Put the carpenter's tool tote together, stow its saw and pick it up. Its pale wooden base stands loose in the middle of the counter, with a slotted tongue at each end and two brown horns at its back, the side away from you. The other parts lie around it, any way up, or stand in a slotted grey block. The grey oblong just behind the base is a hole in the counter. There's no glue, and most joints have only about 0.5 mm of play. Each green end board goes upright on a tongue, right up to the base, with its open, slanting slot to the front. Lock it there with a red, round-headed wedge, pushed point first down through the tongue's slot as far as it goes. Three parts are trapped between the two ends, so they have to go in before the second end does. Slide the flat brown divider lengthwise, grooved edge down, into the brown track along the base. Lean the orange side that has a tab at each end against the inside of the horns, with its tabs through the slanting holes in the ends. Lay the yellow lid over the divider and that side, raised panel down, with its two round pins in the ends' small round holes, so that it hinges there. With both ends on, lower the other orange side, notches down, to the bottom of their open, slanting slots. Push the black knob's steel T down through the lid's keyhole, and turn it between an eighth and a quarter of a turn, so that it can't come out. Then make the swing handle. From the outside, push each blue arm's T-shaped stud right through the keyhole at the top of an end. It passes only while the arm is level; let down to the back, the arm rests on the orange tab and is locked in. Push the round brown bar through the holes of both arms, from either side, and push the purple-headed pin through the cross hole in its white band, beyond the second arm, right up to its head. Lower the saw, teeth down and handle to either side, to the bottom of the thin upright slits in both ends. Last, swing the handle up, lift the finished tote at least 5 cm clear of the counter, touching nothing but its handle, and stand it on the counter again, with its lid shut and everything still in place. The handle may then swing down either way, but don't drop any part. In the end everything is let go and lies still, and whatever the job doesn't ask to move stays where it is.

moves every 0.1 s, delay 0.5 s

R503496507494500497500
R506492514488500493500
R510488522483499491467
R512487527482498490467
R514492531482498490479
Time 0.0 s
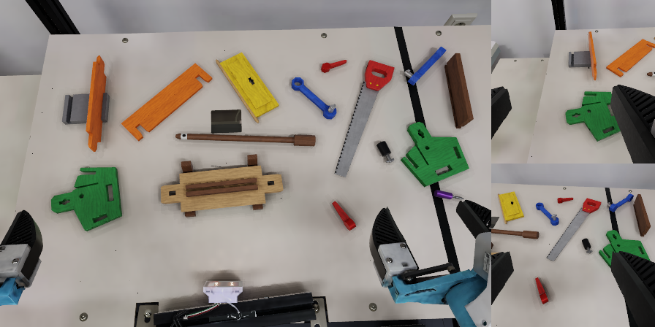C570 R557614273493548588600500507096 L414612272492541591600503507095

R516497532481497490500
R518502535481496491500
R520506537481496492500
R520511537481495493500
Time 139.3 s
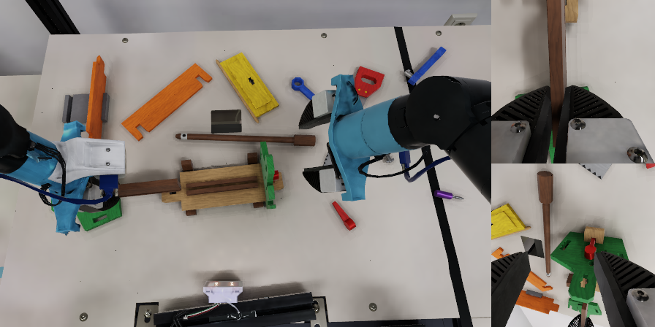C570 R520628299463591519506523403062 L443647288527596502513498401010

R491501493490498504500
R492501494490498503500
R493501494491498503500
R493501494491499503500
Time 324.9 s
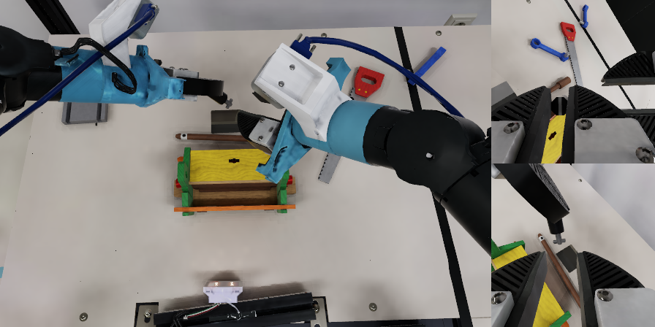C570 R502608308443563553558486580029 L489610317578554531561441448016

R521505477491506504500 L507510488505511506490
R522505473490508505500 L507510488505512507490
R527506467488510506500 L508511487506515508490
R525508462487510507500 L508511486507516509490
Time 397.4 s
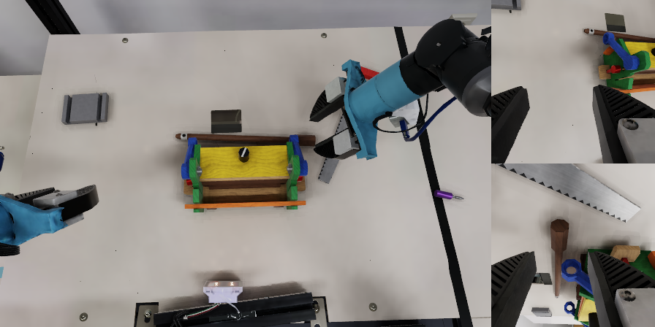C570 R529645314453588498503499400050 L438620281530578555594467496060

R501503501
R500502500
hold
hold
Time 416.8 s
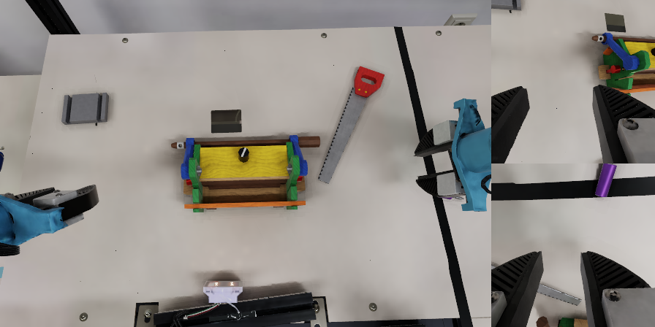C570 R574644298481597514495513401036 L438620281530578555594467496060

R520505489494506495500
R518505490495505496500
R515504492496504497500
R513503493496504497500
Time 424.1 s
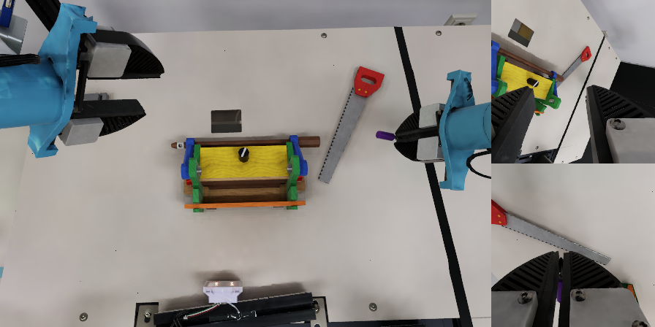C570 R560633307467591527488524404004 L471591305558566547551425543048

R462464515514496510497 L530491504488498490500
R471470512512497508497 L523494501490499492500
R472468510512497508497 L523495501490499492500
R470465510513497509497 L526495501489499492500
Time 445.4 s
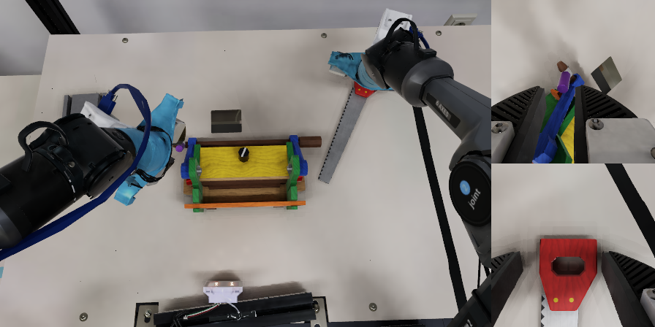C570 R561656352522586546591498459077 L467638305509590542547459578028

R505504498499502501461
R505504498499502501461
R504504497499502500474
R502503497499501500484
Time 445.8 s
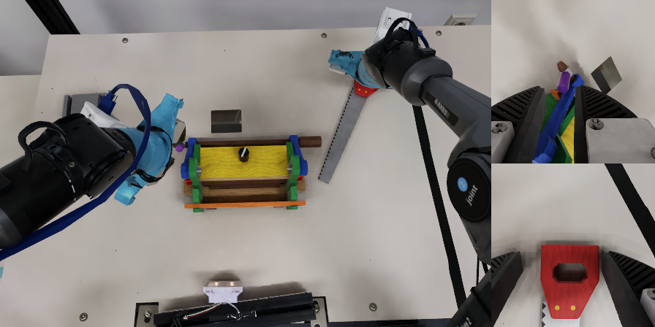C570 R561656353522586547592499460077 L467638305509590542547459578028

R502503497499501500484
R502503497499501500484
R501503497
R501503497
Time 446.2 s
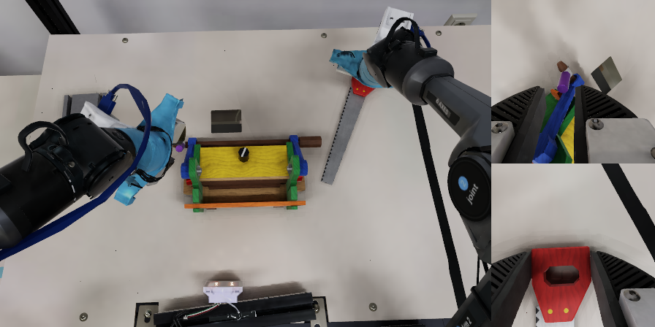C570 R562656353522585547591499459054 L467638305509590542547459578028

R501503497
R501503497
R501503497
R501503497
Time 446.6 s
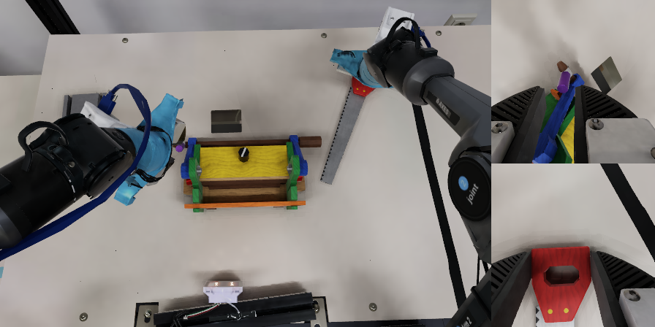C570 R562656353522585547591500458054 L467638305509590542547459578028

R501503497
R501502497
R501487497 L497495497496495495500
R501473497 L493490493492489491500
R501474497 L494491493493491492500
R499465501 L495490490491490491500
R496456507504499501490 L496490489490489489500
R487450510507491498490 L498488486487487486520
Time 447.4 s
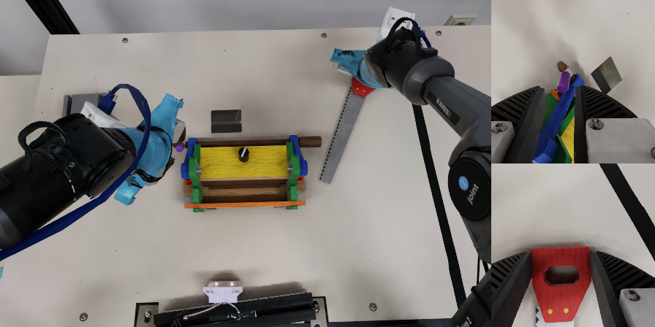C570 R562656353522585547591500458054 L467638304509590542547459578028

R480449510509484495490 L500487485486487484520
R474453509510478493490 L503485484487488483511
R470459508509476492490 L505484485487489482500
R468463507509474491490 L508481486488489481500
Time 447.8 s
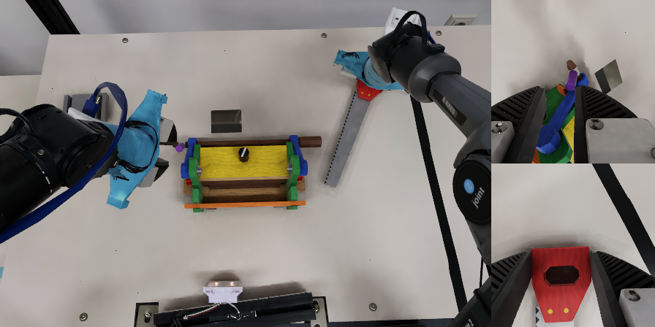C570 R563654350524588542590496457054 L465636302513593535534462586028

R468465507510474491490 L509480487488490480500
R468465506511474490490 L511476489489491479500
R468465505511474490490 L512475490489491479500
R467464504511474490490 L513472492490492478500
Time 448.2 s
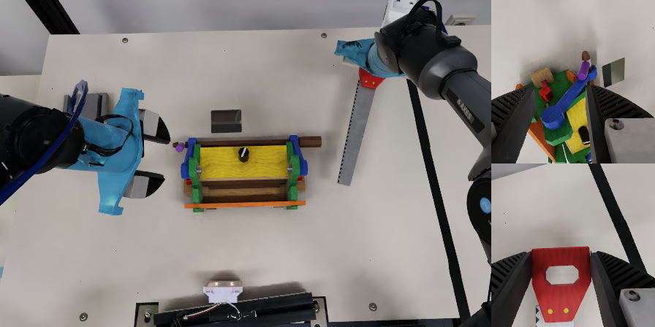C570 R560644351522585548595493470054 L464632297525594525514471595047

R466464503511474490490 L514469494492492477500
R466465502512475490490 L514466497493493476500
R465465501512475490490 L513465498494493476500
R465465500512475490490 L512464500495494476500
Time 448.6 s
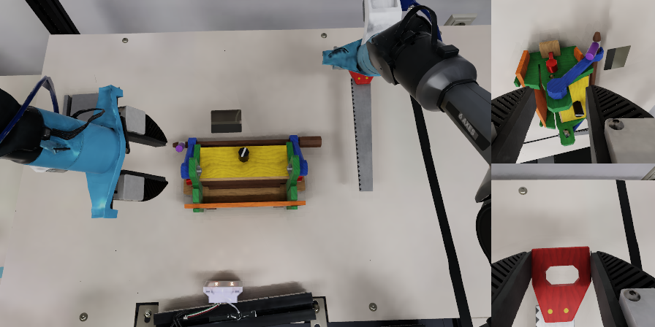C570 R553639351516581557599484494054 L467626293542589518497482598047

R465465499513475490490 L512463503496494476500
R465465497513475490490 L512463509498493475500
R465465496513475490490 L511463514499492475500
R465465495514475490490 L518470519498493476500
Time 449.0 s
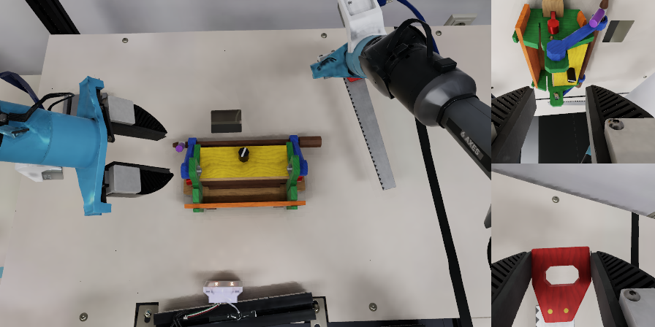C570 R545634350509576565595473518054 L471616293561578517483492598047

R464465493514476490490 L525476523496494477500
R464465492514476491490 L521488517496496484500
R464465490515476491490 L512497511497497491500
R464465489515476490490 L505501505498499497500
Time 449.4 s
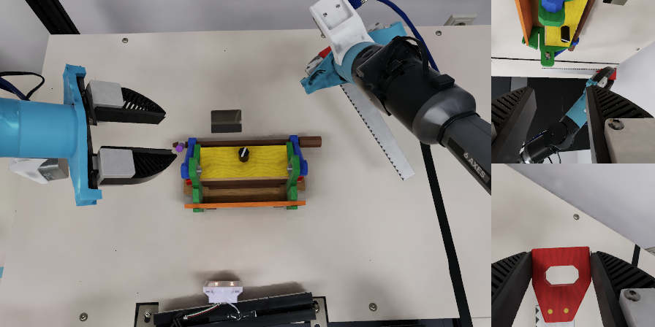C570 R537630349500570571584461539054 L474605295577560522473500596047

R463466488515477491490 L503502502
R464465487516477491490 L503503501
R465465485517477491490 L503502501
R465465483517477491490 L503502501
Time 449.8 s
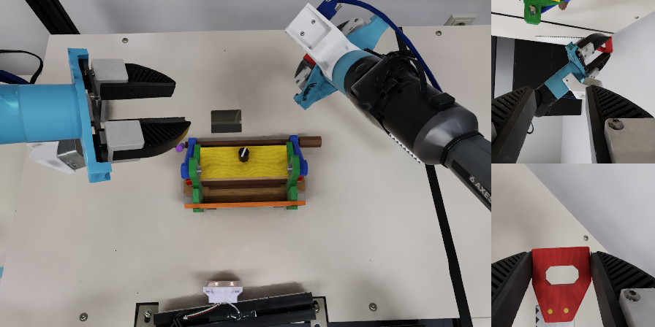C570 R529625346490565576566448554054 L480597301586543527467508594047

R465466482517477491490 L502500502
R465466480517477491490 L501499502
R466466479518477491490 L500498501
R466466477518477492490 L500498501
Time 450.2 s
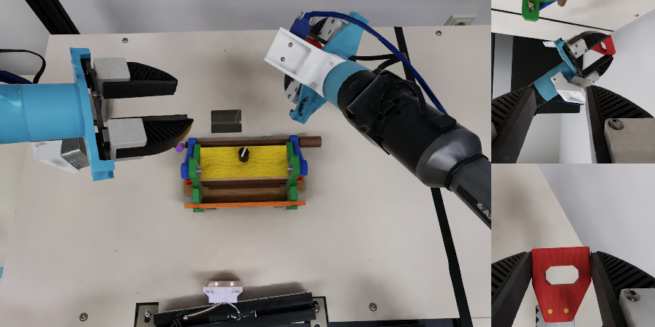C570 R521621341479559578546435561054 L480597302586542527467509594047

R466466476519478492490
R467467475519478492490
R468467474520478492490
R469467472520479494490
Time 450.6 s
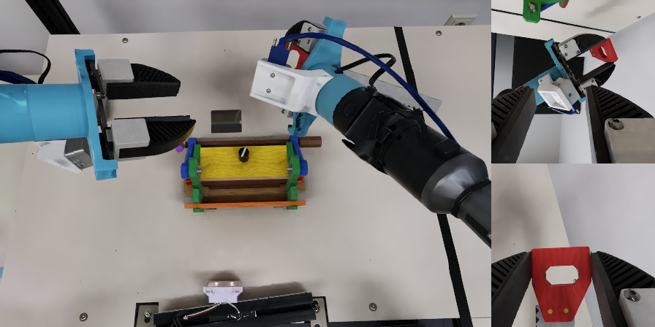C570 R513617336468552579524424560054 L481598302587543526467510594047

R470467471520480495490
R471466469520480495490
R472466469520480495490
R474467469520481496490
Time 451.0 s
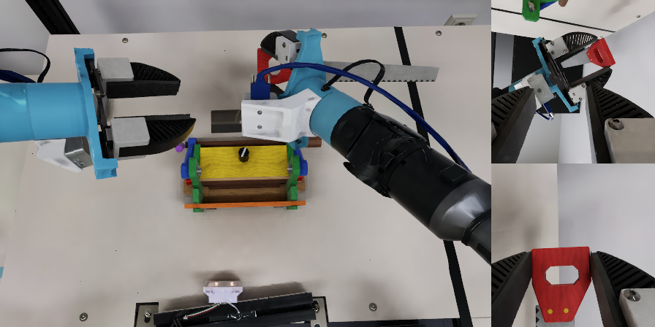C570 R505613328455546577499414551054 L481598302587542526467510594047

R476470472519483497490
R479471475517485498490
R485474483512490500490
R487474485510492502490
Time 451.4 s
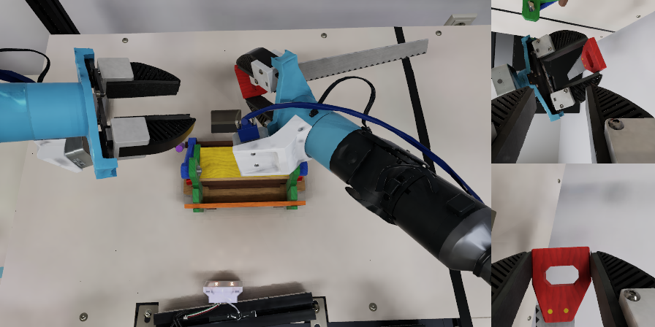C570 R498610320444540573481408535054 L481598302587542526467510594047

R488475486510492502490
R487475485511492502490
R488475486510492502490
R488476486510493502490
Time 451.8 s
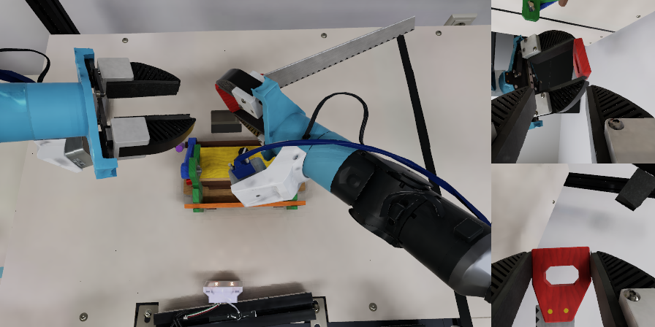C570 R493607312435534568469406518054 L481598302587542526467510594047

R489476487509493502490
R489476486509493502490
R490476489508494503490
R491477491507495504490
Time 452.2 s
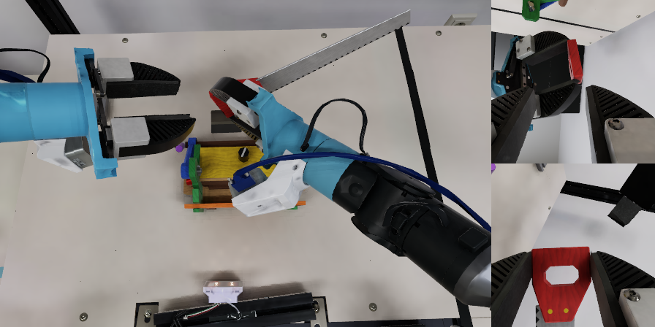C570 R491606309432532566466406511054 L481598302587542526467510594047

R492478494506496504490
R493479494505497504490
R493479495505498504490
R493479495505498504490
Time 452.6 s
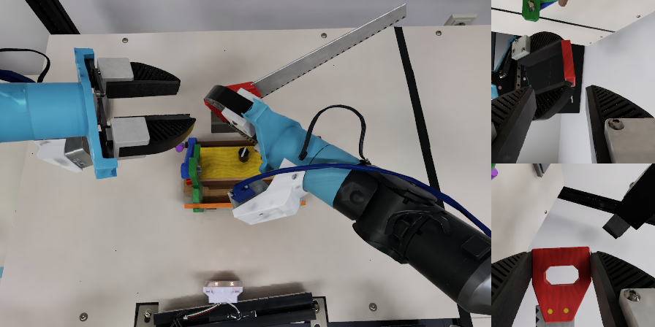C570 R490605307429531564464407505054 L481598302587542526467510594047

R495482497504498504490
R497486499502499503490
R498491500
R499494501
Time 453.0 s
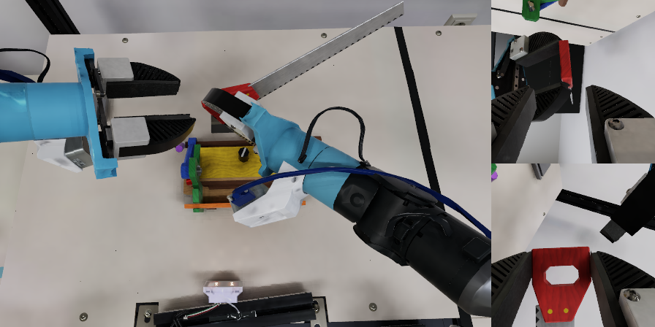C570 R489604306428530563464407503054 L481598302587542526467510594047

R499497501
hold
hold
hold
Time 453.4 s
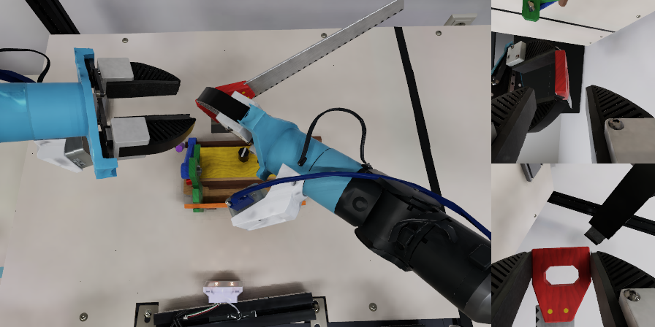C570 R488600304426526563466406499054 L481598302587542526467510594047

R501502500
R501502501
R501502501
hold
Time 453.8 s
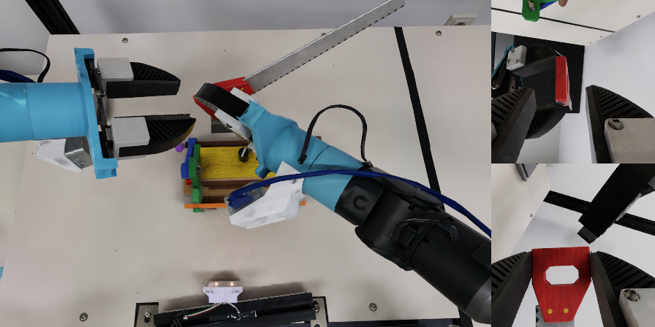C570 R487599304426525563467406498054 L481598302587542526467510594047

hold
L508504502499501499486
L515507503499501498486
L517508504499501498491
L516508504
L513508504
L511508503
L510507503
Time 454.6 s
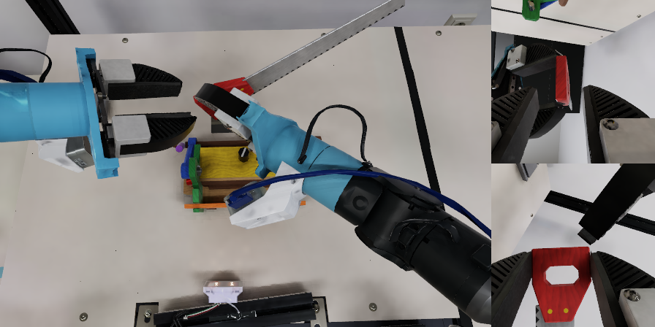C570 R487599305426525563467406499054 L482598302587542526467511594038

L509506503
L509506503
L508505503
L507504502
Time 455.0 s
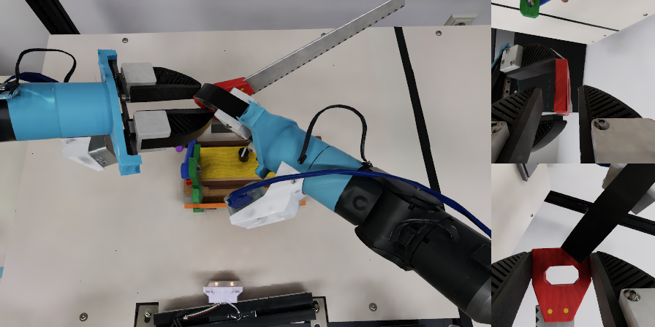C570 R487599305426525563467406499054 L487600303588541525467512594033

L504503501
L502502501
L501502501
L501502501
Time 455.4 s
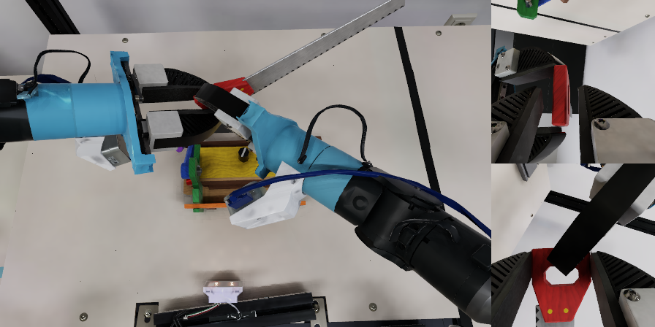C570 R487599305426525563467406499054 L490602304588541525467513594033

L501502500500501500468
L501501500500501500468
L501501500500501500481
L500500500500501500489
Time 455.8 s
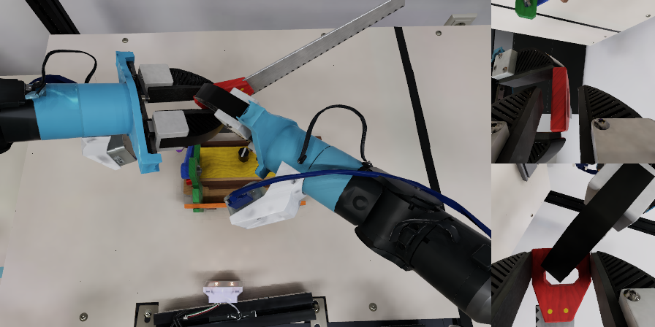C570 R487599305426525563467406499054 L491602305588541525467512594033

L500500499500501500489
L500500499500500500489
hold
hold
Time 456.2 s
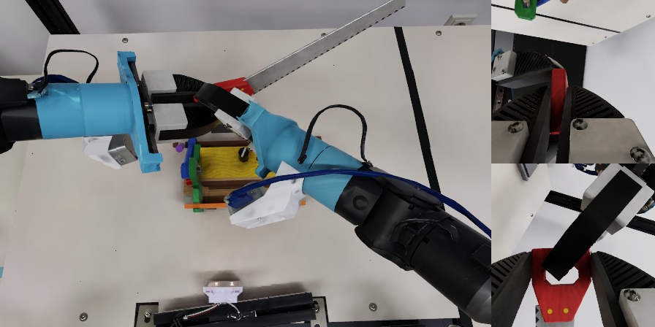C570 R487599305426525563467406499054 L491602305588541525468512594012

hold
hold
R500500499500500500515
R500500499500500500515
R500500499500500500512
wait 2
